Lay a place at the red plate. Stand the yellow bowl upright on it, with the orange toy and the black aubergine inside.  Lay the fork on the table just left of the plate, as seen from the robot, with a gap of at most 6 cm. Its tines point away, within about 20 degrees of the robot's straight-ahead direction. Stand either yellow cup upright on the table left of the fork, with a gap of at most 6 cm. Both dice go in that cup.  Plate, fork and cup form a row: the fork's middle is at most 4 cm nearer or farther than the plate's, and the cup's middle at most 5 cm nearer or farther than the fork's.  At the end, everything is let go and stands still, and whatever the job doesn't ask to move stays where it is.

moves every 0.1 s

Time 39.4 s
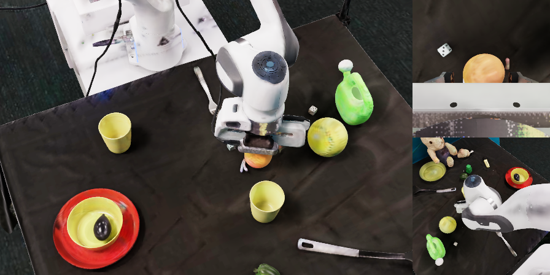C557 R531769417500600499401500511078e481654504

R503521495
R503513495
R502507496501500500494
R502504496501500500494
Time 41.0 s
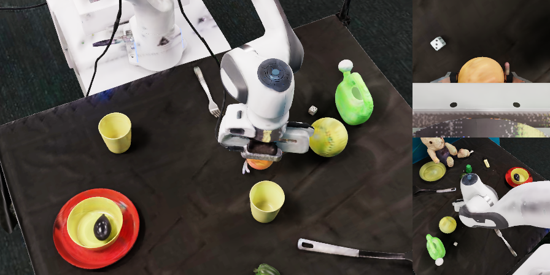C557 R533768414499600500401499511064e483655501

R495463508
R494472510
R494481510
R494487510
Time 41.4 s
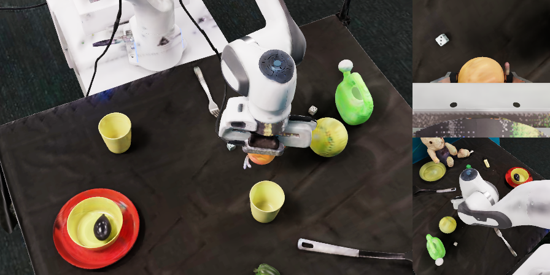C557 R533763414499600500401499511064e481654504

R494489510
R494489510
R495489509
R495491508
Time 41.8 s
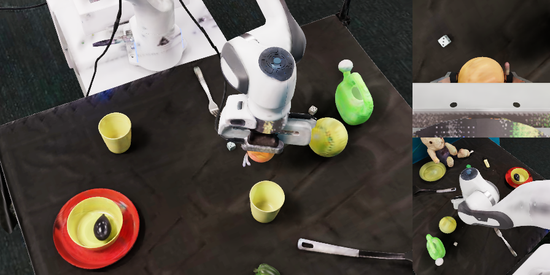C557 R533761415499600500401499511064e481654505

R496494507
R497498505
R499501502
R500503499
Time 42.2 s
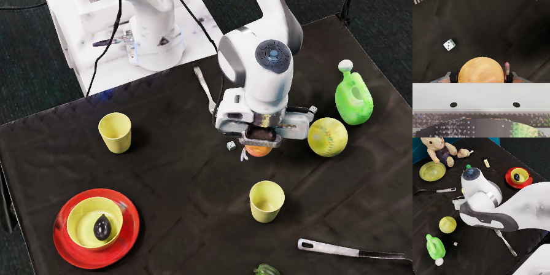C557 R531759417499600500401499511064e479652508

R501503497
R502502497
R502502496
R502502496
R502502496
R502502496
R502502496
R502502496
R493501492
R483501488500499499500
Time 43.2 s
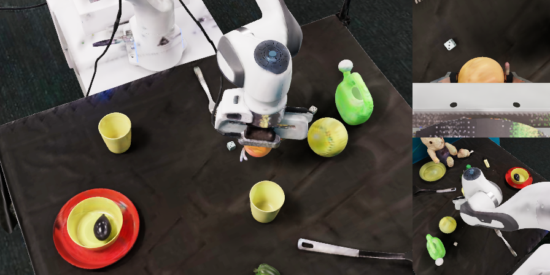C557 R530759416500600500401500510064e479652507

R471499484500498500500
R463498480500497500500
R458497479
R457496480500497500500
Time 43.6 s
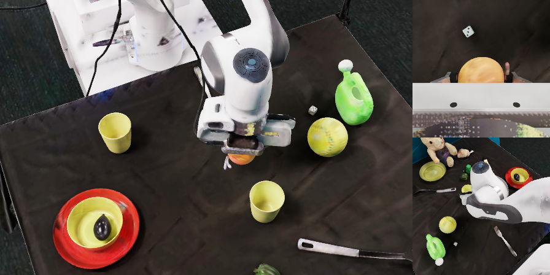C557 R520759411500600500400500507064e477652506

R458495481
R459495481500497500500
R459494482500497500500
R459494482501497500500
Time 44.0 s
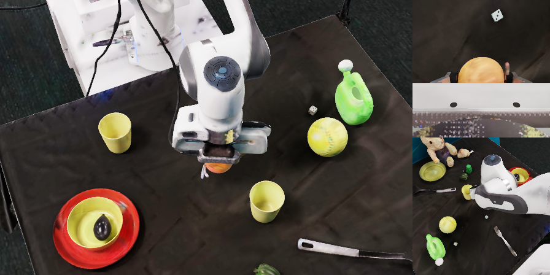C557 R507758405500600499400500504064e475652506

R459494482501497500500
R459494481501497500500
R459495481502497501500
R459496481502497501500
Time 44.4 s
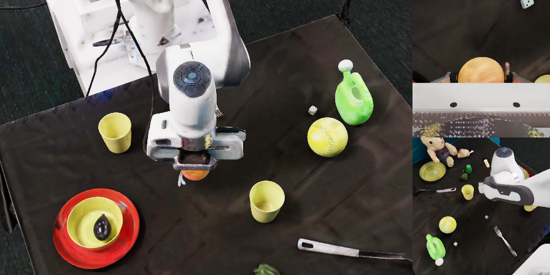C557 R494756399500600498400500501064e472653504

R459497480502497501500
R459497480502497501500
R459497480503497501500
R459497480503497500500
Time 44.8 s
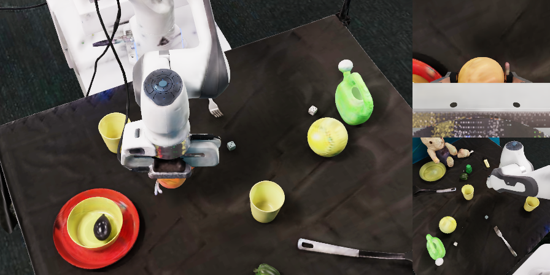C557 R481755394500600498400500497064e471653502

R459497479503497500500
R459497479503497500500
R458497479502497501500
R459497479502496501500
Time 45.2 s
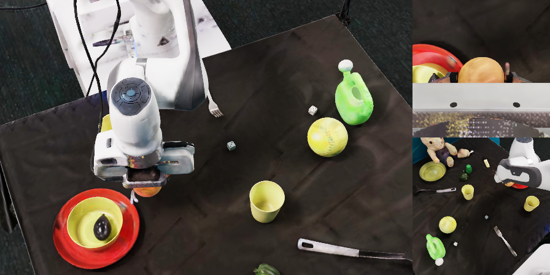C557 R468754388500600498400500494064e469655498

R459497479502496501500
R459497479503497501500
R458497479503497500500
R458498478503497500500
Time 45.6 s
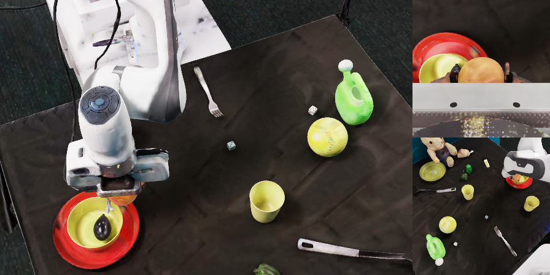C557 R455753383500600498401500490064e467657493

R458500478503497500500
R458502478503497501500
R460508478503497501500
R463511480502497501500
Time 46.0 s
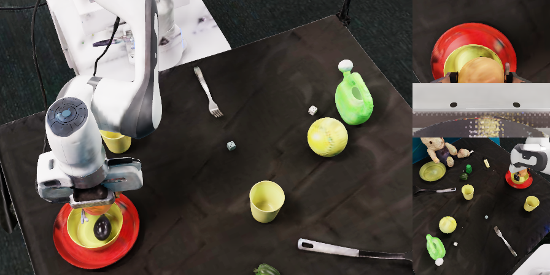C557 R443754377500600498401500486064e465660487

R473511484502498501500
R483515489
R491517492
R495518494
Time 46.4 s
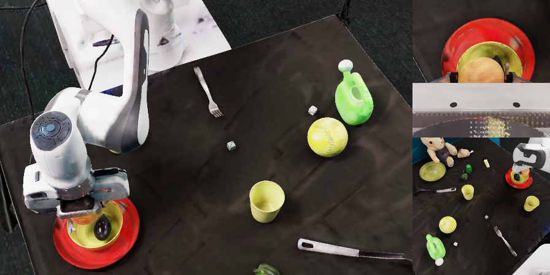C557 R437759374500600499401500485064e464664482

R497514495
R497512495
R497510496
R498509496
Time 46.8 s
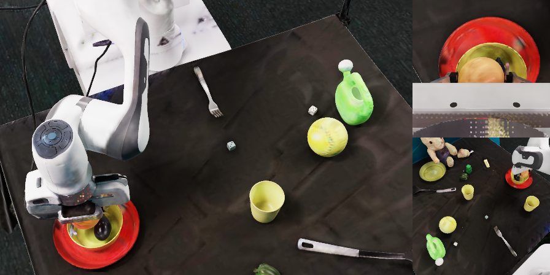C557 R437763374500600500401500485064e464665480

R498508497
R498508497
R498508498
R499507498
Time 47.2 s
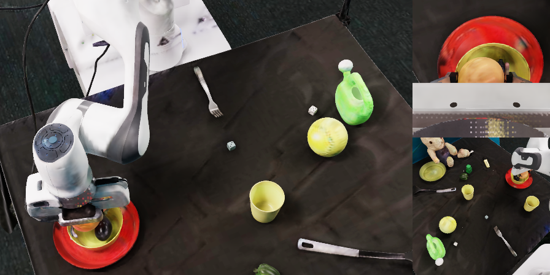C557 R436766374500600500401500485064e464666479

R499507498
R499504498
R499503499
R500501499500500500514
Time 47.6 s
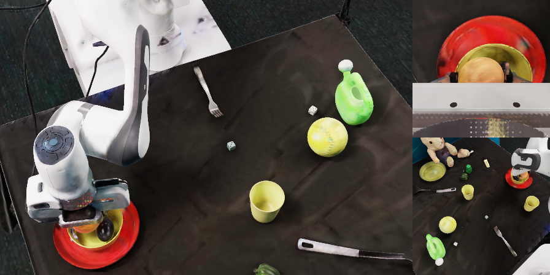C557 R436767374500600500401500485066e464667478

R500500499500500500509
hold
hold
hold
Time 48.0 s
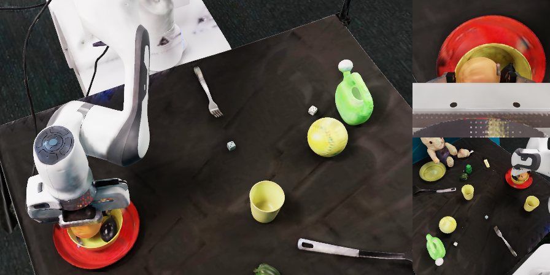C557 R436767374500600500401500485073e464667478

hold
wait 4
R500490500
R500479500
R508472511
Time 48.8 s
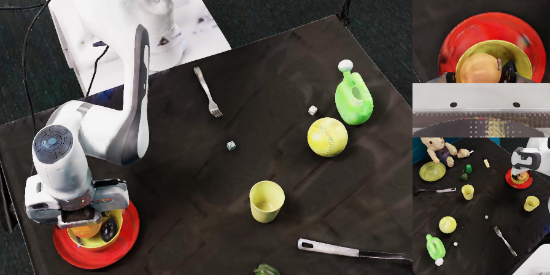C557 R436765372500600499401500485073e464666479

R517467524501498500500
R525470538502498501494
R530475549502498501494
R531483557502498502488
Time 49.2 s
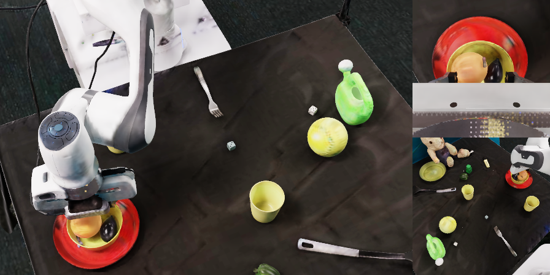C557 R442759376501600499402501482066e465662484

R531489561502498503488
R530492560501499503488
R529493558500499503488
R529493557499499503488
